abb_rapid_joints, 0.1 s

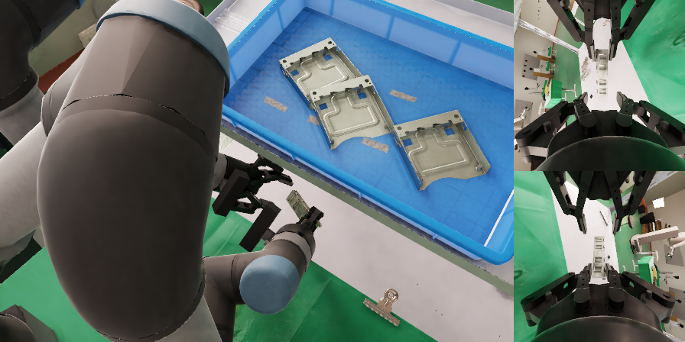R joints -219 -42 129 -199 -44 -134, 577 -318 90, 65 40 -64, 68 6 73, 28. L joints -236 -30 105 -215 -70 52, 579 -220 83, 69 -41 -60, -67 -4 -74, 59. Camera 249 -602 846, 35 48 -80, 81 -58 0
T_ROB_R: MoveAbsJ [-218.7,-42.1,129.4,-199.0,-43.8,-133.9], vmax, fine, tool0;
T_ROB_R: g_MoveTo 28.2;
T_ROB_L: MoveAbsJ [-236.1,-29.9,104.7,-215.2,-69.7,51.8], vmax, fine, tool0;
T_ROB_L: g_MoveTo 59.2;

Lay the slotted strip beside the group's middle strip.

T_ROB_R: MoveAbsJ [-221.4,-43.4,128.6,-194.8,-42.3,-135.8], vmax, fine, tool0;
T_ROB_R: g_MoveTo 0.1;
T_ROB_L: MoveAbsJ [-236.2,-32.1,109.4,-217.6,-71.8,51.4], vmax, fine, tool0;
T_ROB_L: g_MoveTo 59.1;
